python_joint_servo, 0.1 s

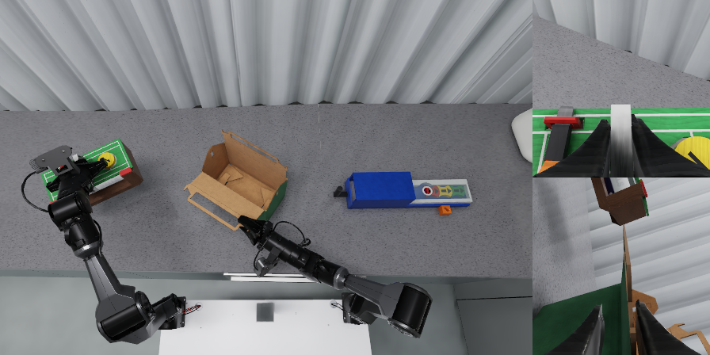R joints 62 77 -36 4 -38 -74, 222 51 178, 57 82 0, 24 -16 96, 20. L joints 26 81 -94 1 50 -3, 371 484 290, 74 38 -55, 47 -88 1, 12. Camera -1 -4 1056, 38 -1 -92, -3 -100 0
right.servo_j([1.077, 1.336, -0.631, 0.074, -0.664, -1.287])
right.gripper.move(0.020)
left.servo_j([0.446, 1.417, -1.643, 0.016, 0.880, -0.049])
left.gripper.move(0.012)

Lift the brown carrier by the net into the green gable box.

right.servo_j([1.071, 1.338, -0.633, 0.050, -0.677, -1.276])
left.servo_j([0.354, 1.427, -1.764, -0.086, 0.952, 0.035])
left.gripper.move(0.000)
